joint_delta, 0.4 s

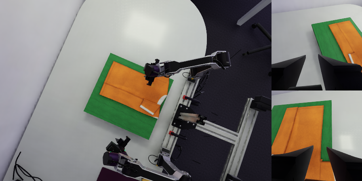R joints 27 80 52 -36 9 24, 299 -167 136, 45 6 -89, 4 -100 -5, 39. L joints 5 79 74 -59 10 21, 325 283 232, 45 -14 -88, -33 -94 -2, 37. Camera 295 61 1222, 3 -9 -100, -93 -36 1

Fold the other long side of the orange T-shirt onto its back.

R504511478534502504501 L500501500500500500499
